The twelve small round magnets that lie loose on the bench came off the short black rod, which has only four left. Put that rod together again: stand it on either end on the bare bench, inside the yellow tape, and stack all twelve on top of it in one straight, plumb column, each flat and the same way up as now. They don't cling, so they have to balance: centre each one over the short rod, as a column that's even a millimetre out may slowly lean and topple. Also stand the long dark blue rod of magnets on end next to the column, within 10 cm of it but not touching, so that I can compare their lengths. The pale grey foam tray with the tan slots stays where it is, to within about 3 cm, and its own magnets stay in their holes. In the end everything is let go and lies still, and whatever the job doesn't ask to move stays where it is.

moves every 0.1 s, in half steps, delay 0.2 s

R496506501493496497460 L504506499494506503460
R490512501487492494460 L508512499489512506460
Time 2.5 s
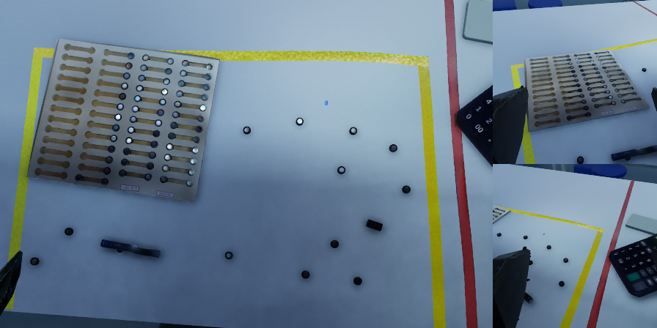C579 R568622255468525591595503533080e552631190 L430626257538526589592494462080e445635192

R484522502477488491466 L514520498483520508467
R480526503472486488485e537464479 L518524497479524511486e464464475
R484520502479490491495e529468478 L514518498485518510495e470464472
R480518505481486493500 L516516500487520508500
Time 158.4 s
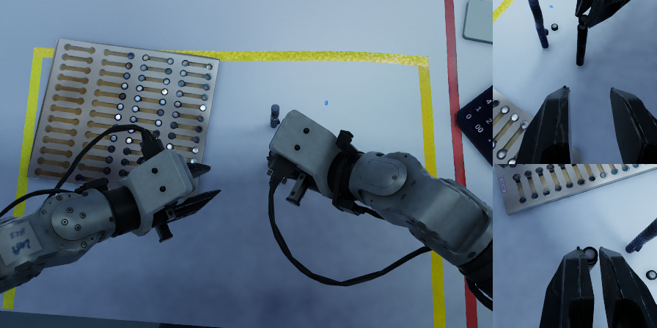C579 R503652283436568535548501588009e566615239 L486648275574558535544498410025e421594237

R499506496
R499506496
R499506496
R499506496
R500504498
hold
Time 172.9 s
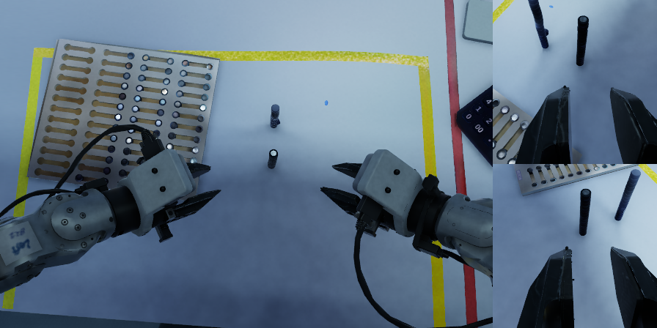C579 R520647275427556540549501587024e577608219 L486648275574558535544498410025e421594237

R506504497
R504502499
hold
hold
hold
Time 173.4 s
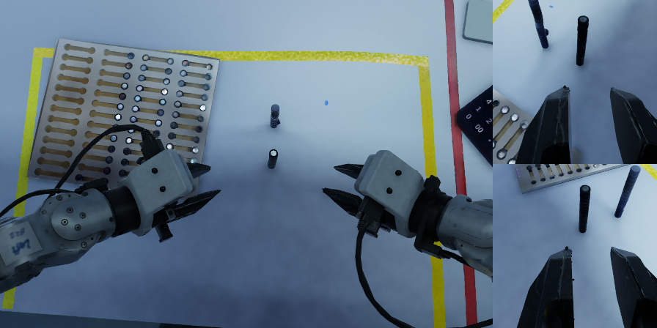C579 R521647274428556540549501587024e577608218 L486648275574558535544498410025e421594237

hold
hold
hold
hold
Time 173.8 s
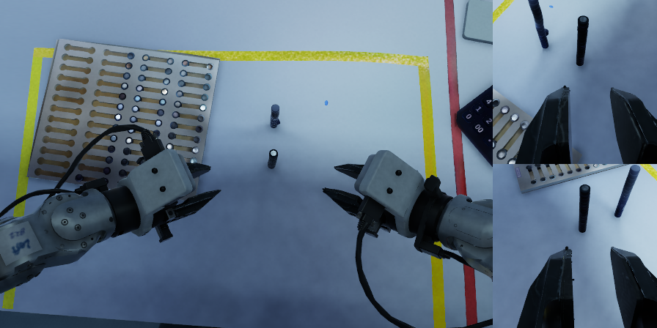C579 R521648274428556540549501587024e577608218 L486648275574558535544498410025e421594237

hold
hold
hold
hold
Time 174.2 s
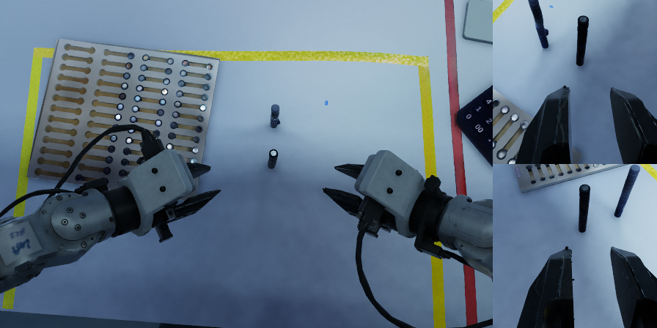C579 R521648274428556540549501587024e577608218 L486648275574558535544498410025e421594237

hold
hold
hold
hold
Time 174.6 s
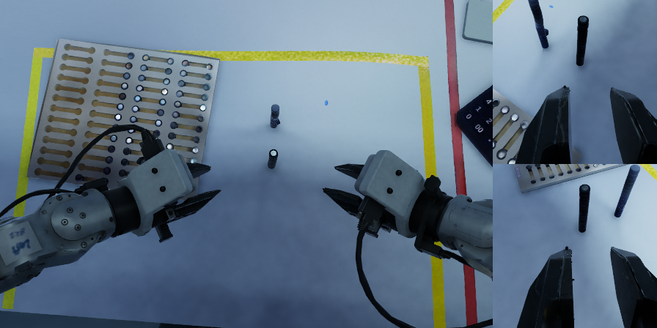C579 R521648274428556540549501587024e577608218 L486648275574558535544498410025e421594237

done
